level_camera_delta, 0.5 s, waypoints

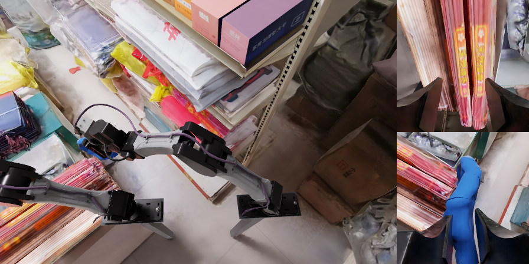R -394 796 369, -84 46 29, 33 0 94, 27. L -739 846 148, -31 92 -22, -58 -1 81, 60. Camera 795, -2 88 47, 100 2 0

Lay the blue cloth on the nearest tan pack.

R501501500499500500473 L585439555503529482511
